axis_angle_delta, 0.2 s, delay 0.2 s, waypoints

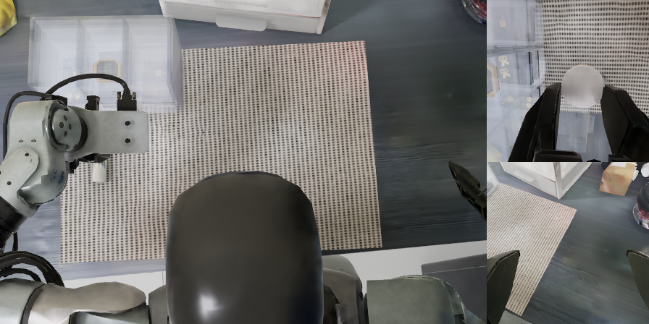R 174 -273 242, 74 35 -58, 40 -91 -4, 82. L 237 182 125, 10 -22 -97, -99 6 -12, 29. Camera 30 13 1043, 18 -1 -98, -6 -100 0

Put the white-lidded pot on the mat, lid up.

right position: 0.0 0.0 0.0; rotation: -0.92 -0.13 -0.38 0.1
left position: -0.6 -2.5 -1.0; rotation: -0.20 -0.11 0.97 0.6; gripper: 2.0
